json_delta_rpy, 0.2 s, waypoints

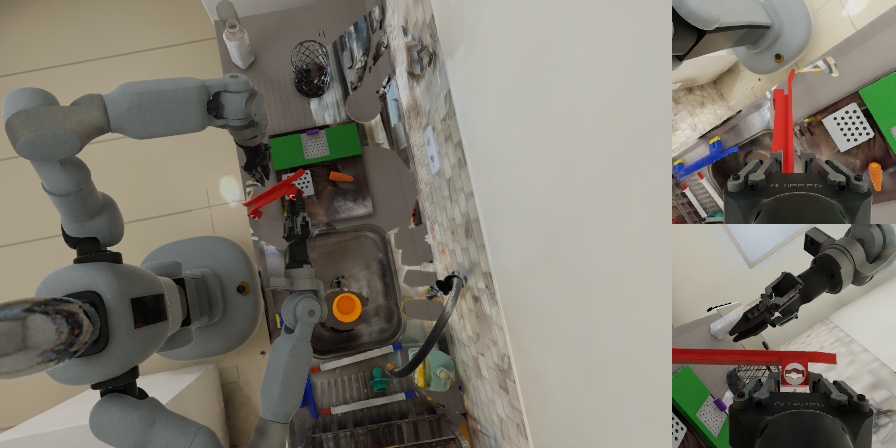R 483 212 309, 13 99 -9, 54 0 84, 32. L 408 273 258, 0 -41 -91, 53 77 -35, 22. Camera 537 16 1456, 3 9 -100, 98 -19 1

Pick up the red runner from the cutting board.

{"right": {"position": {"x": -0.1, "y": 0.1, "z": -0.2}, "rotation": {"roll": 0.0, "pitch": -0.1, "yaw": 0.0}, "grip": 0.00}, "left": {"position": {"x": -0.5, "y": -2.2, "z": -7.7}, "rotation": {"roll": 0.5, "pitch": -0.1, "yaw": 0.5}, "grip": 0.20}}
